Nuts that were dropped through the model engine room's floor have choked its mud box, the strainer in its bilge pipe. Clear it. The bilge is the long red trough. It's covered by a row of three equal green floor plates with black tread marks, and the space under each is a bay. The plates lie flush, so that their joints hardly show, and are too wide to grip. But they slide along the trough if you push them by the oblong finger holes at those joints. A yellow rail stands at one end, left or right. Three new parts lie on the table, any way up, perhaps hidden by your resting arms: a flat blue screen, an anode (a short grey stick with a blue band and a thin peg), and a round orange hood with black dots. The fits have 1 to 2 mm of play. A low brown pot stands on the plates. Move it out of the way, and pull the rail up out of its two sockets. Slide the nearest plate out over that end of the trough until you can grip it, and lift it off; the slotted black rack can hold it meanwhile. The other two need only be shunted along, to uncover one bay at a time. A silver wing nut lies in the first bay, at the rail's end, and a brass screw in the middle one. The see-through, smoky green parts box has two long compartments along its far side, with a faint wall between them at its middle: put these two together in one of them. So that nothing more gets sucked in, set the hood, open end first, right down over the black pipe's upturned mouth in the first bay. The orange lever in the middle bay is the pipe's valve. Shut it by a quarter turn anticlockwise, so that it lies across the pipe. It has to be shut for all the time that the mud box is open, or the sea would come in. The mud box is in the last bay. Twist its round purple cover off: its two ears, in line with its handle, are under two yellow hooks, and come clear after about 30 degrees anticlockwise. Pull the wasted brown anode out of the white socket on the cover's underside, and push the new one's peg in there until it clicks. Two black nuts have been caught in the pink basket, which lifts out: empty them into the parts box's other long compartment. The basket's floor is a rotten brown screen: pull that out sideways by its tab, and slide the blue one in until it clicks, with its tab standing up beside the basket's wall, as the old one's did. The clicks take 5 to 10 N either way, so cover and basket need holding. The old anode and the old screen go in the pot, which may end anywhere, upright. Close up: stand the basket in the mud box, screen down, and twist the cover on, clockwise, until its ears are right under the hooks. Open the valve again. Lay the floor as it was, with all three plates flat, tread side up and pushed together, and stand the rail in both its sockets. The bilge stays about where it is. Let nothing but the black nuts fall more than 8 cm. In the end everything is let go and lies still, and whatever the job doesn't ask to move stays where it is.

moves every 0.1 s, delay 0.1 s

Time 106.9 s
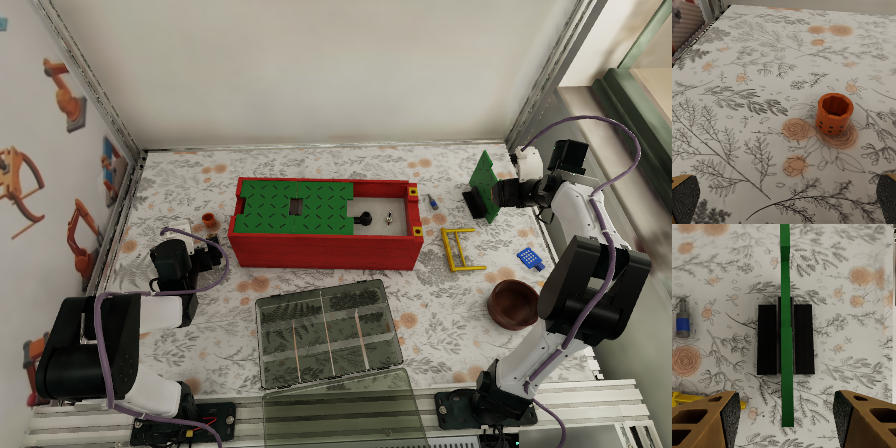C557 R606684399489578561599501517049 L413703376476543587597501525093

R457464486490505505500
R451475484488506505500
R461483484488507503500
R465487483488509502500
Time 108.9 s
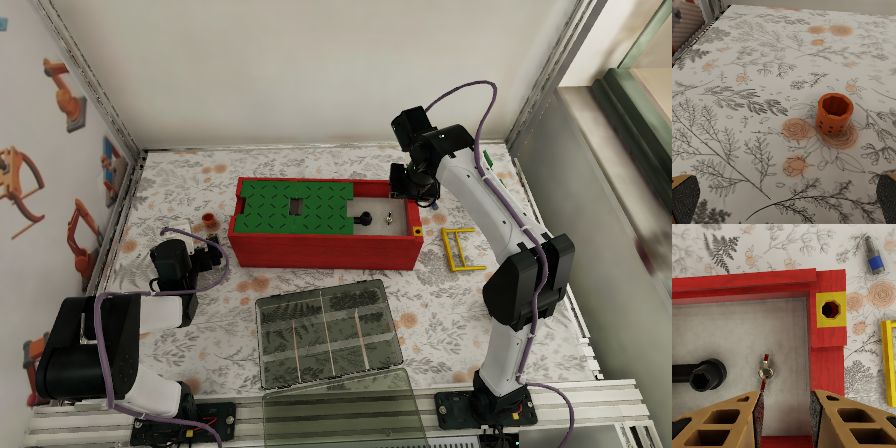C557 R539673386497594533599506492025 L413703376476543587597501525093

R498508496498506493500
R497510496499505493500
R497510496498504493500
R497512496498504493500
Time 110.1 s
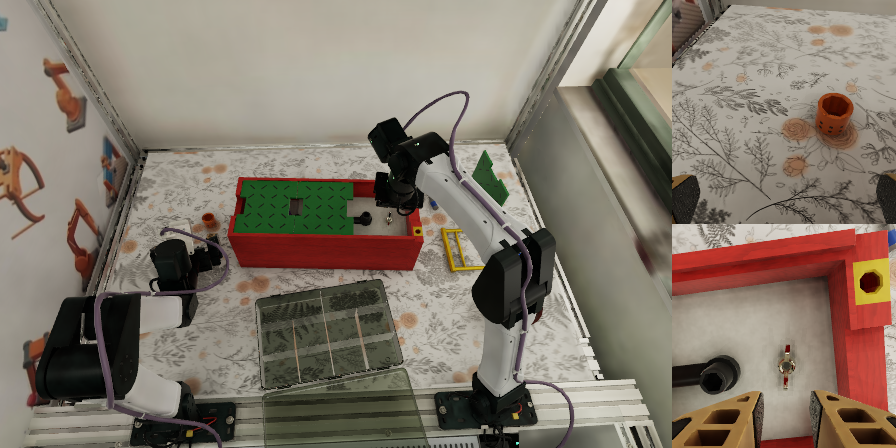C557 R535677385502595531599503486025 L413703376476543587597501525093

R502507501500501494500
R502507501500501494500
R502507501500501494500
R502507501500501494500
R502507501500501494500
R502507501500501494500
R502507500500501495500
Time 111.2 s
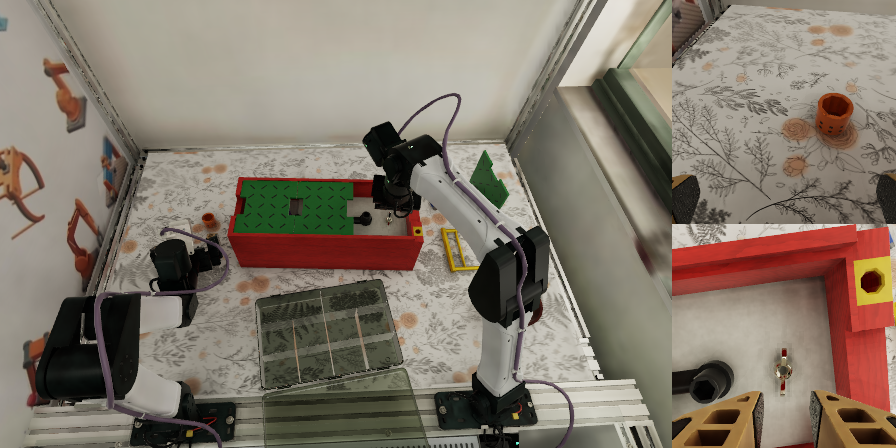C557 R535679385506595531599498485024 L413703376476543587597501525093

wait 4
R501502501
R500506501
R499513502500502500500
R499519503
R498521503501503500500
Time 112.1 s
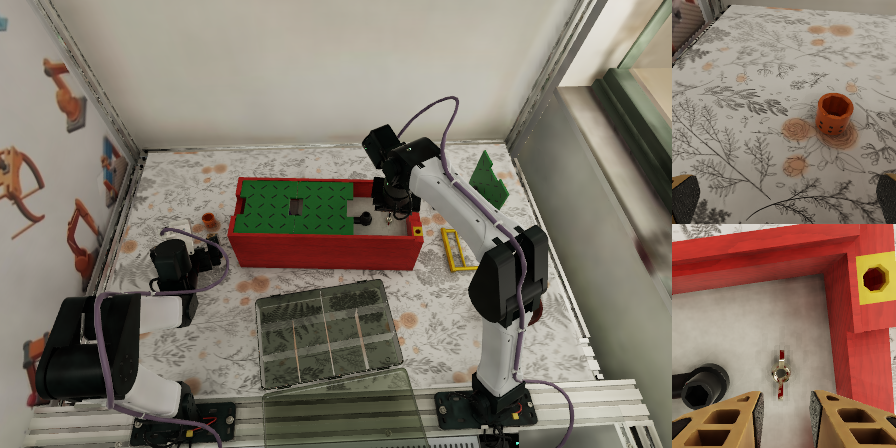C557 R536683385508595531599497484024 L413703376476543587597501525093

R497519504
R496515505
R496508505
R497507504
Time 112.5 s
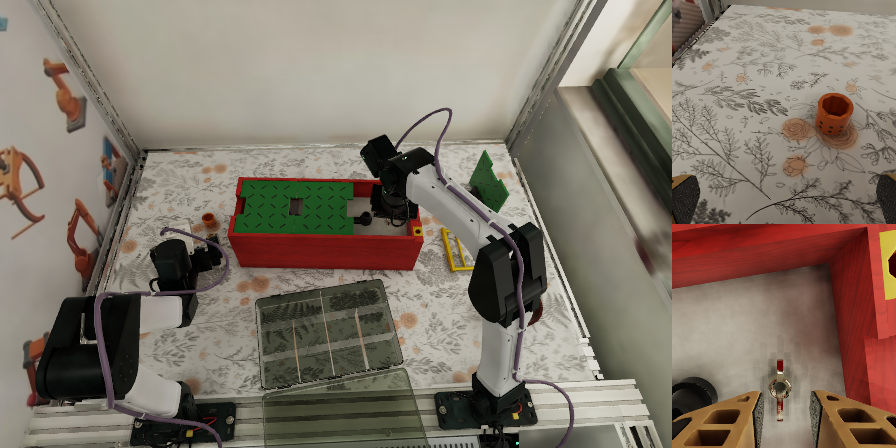C557 R536688385509595531598497482024 L413703376476543587597501525093

R498508502
R498510501
R498510501
R498508502
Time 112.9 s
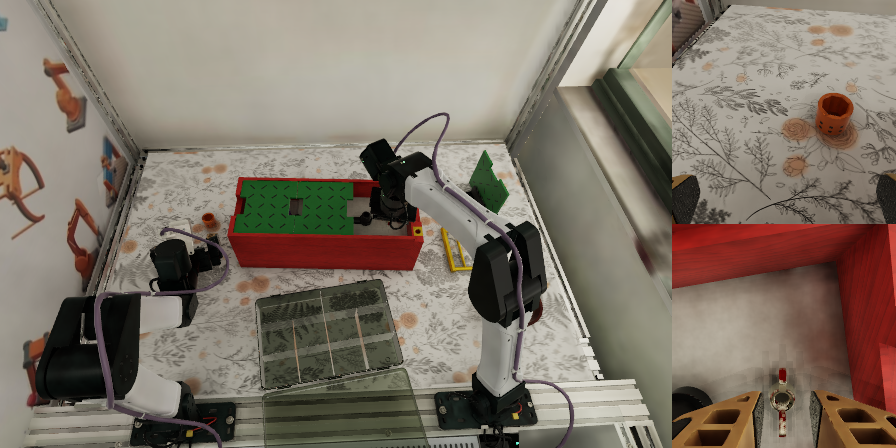C557 R536691385509595531598497481024 L413703376476543587597501525093

R498507502
R498505501
R498503501
R498501500
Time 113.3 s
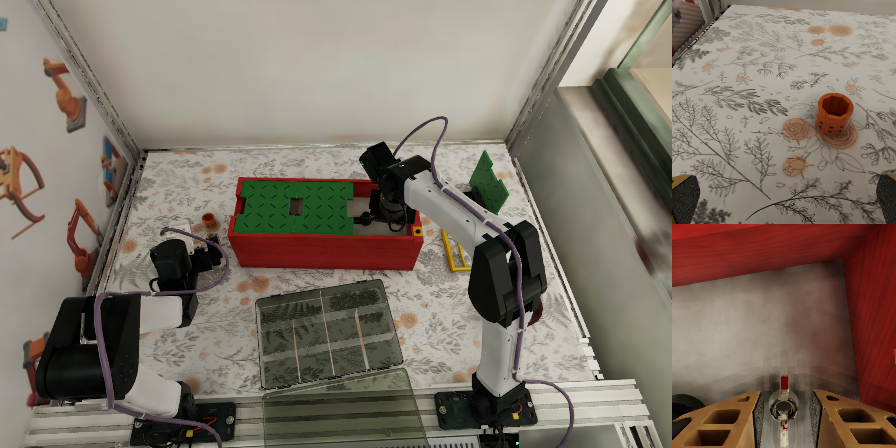C557 R535693385508595532598498481024 L413703376476543587597501525093

hold
hold
hold
hold
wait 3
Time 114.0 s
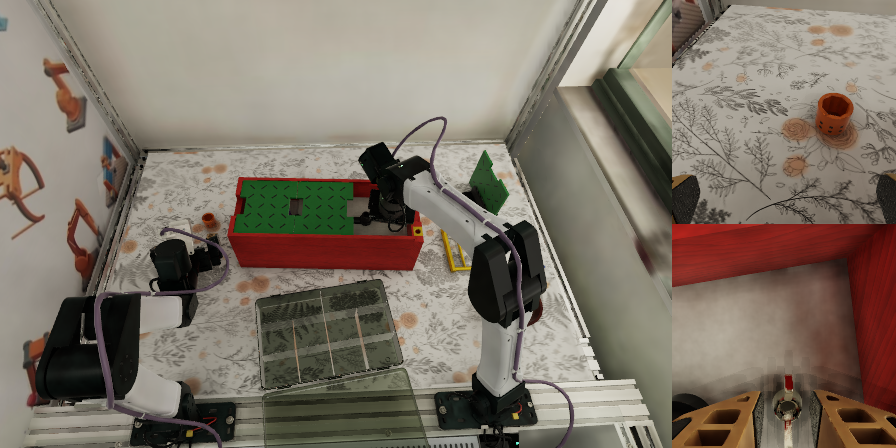C557 R535693385508594532598498482024 L413703376476543587597501525093

hold
R500501500499500500475
R500501500499500500475
R500501500499500500487
R500500500500500500487
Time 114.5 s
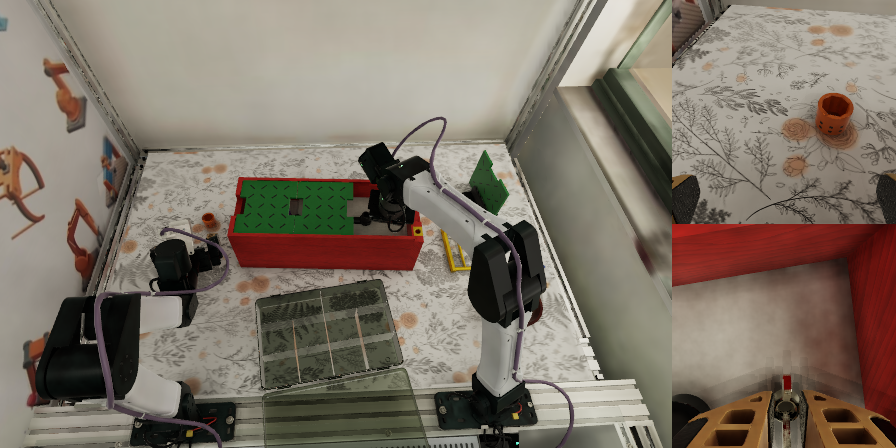C557 R535693385508594532598498482013 L413703376476543587597501525093

R500500500500500500487
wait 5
R500496500
R500492500
R500481500
R500470500
R499456497
R499450491498499500490
R495453477495496499490
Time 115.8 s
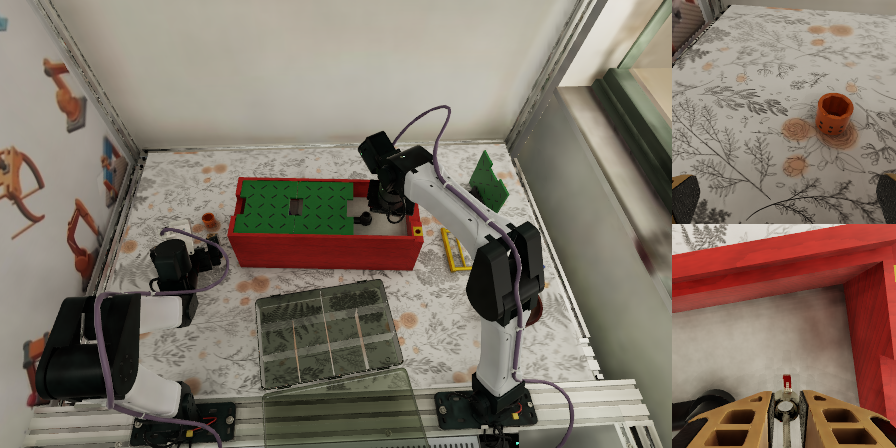C557 R533682388506593536598501482013 L413703376476543587597501525093

R491458465492494499490
R487471453489492498490
R484478449489491499490
R485484449489491500490
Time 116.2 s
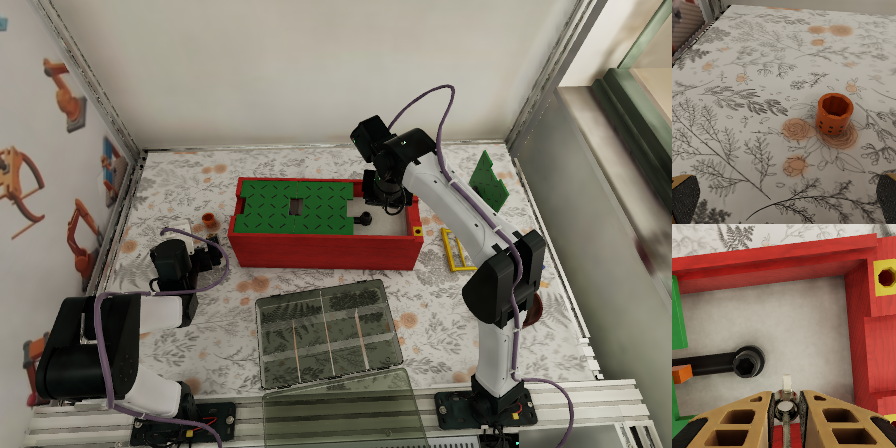C557 R528673380505595532599498489013 L413703376476543587597501525093

R485487449490491501490
R484487449492491503490
R485488449493492503490
R487495449493492504490
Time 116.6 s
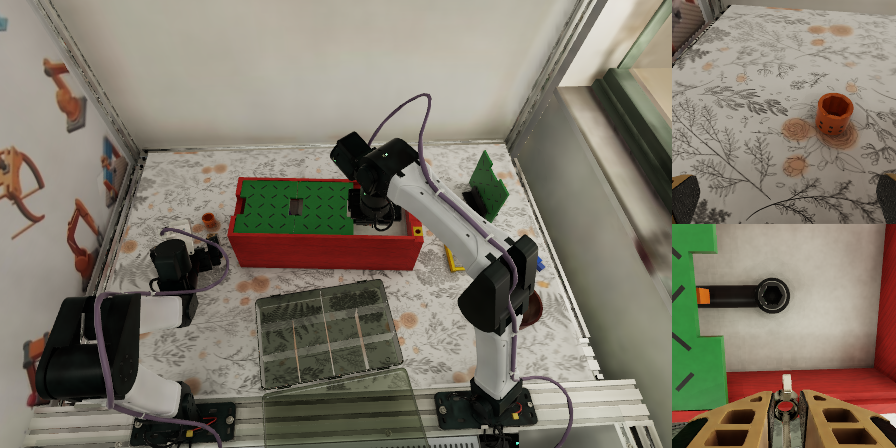C557 R521674368505597525600495500013 L413703376476543587597501525093

R487503453494493504490
R489507458494493504490
R485511465496494505490
R483514471498495507490
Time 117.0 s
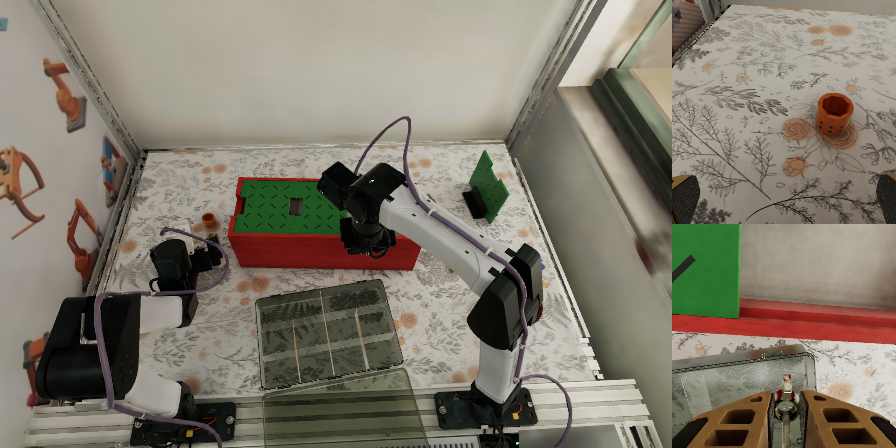C557 R518680355507598517599492508013 L413703376476543587597501525093

R483516473499495507490
R482517476499496508490
R482515479500496508490
R484512483500497508490
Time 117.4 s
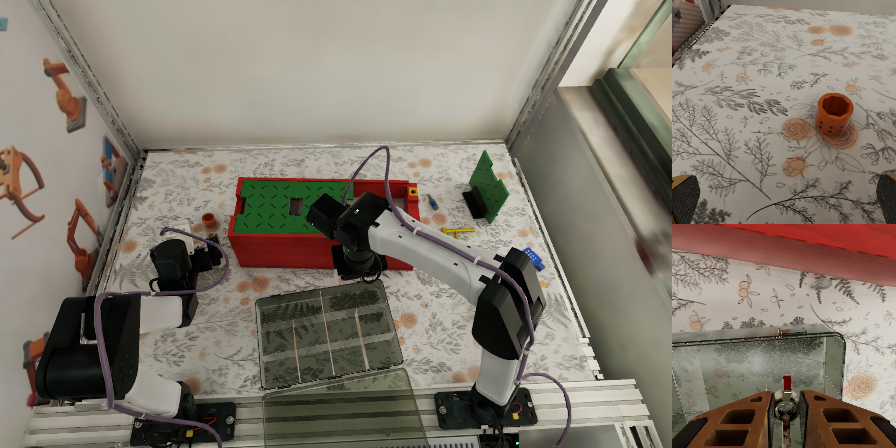C557 R515691346507599514599491514013 L413703376476543587597501525093

R486505487501498508490
R488501490501499508490
R490500492501499508490
R492499492500499507490
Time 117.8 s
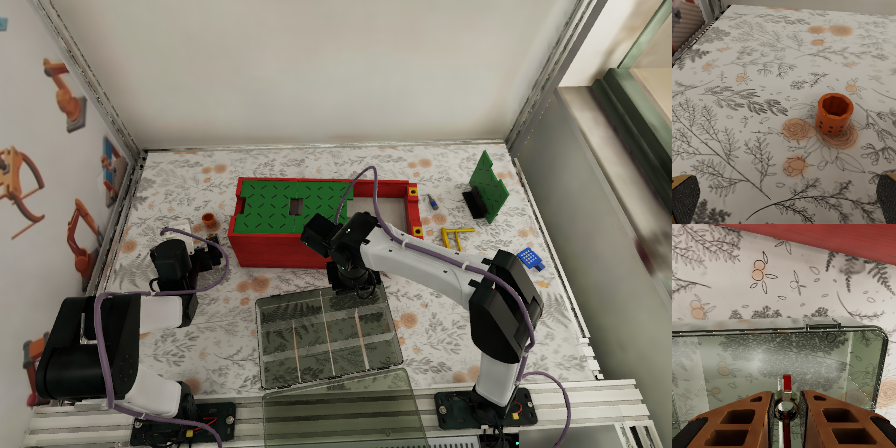C557 R512698343506599513598492517013 L413703376476543587597501525093

R493497493500499507490
R493494493500499507490
R494495493500499506490
R495492493500499506490
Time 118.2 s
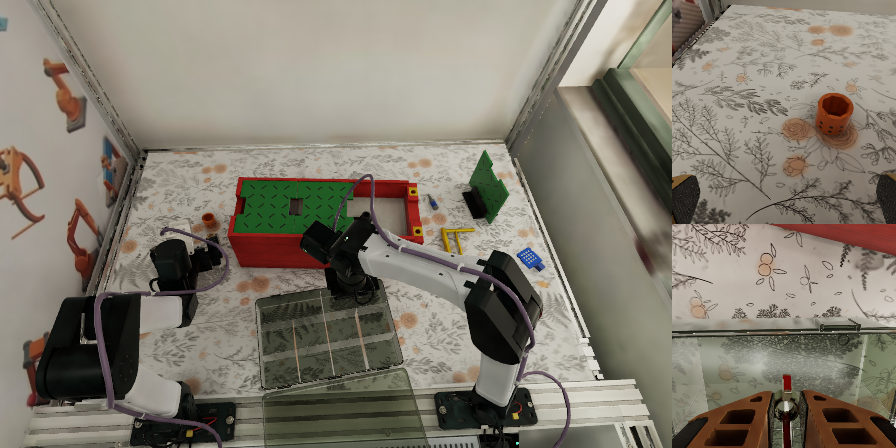C557 R511702341504599513598493518013 L413703376476543587597501525093

R495493494499500506490
R496494495499500506490
R496493495499500505490
R497492495499500505490
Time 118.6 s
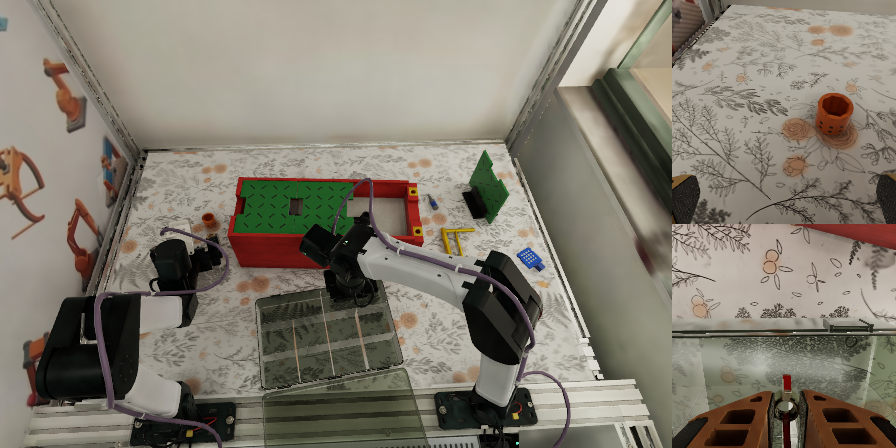C557 R511703341504599513598494519013 L413703376476543587597501525093

R497491495499500505490
R498490495499500505490
R498490495499500504490
R498489495499500504490
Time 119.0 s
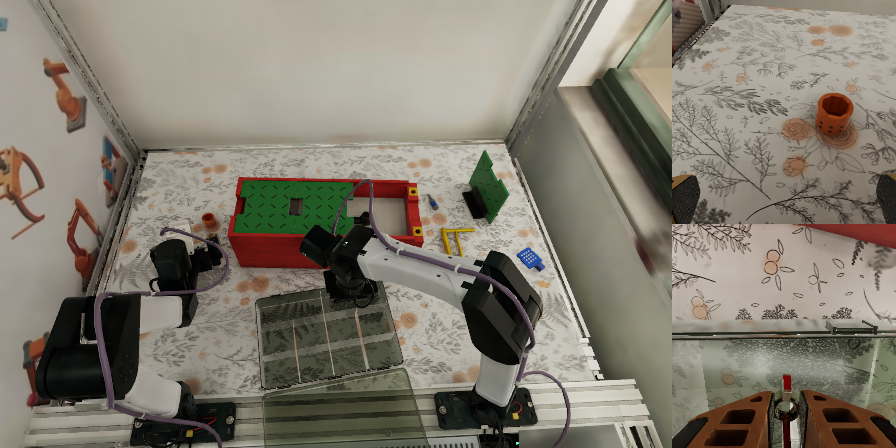C557 R511704341503599513598494518013 L413703376476543587597501525093

R498489495499500504490
R498489495499500504490
R498489495499500504490
R498489495499499504490
R499491496500499503490
R500494497
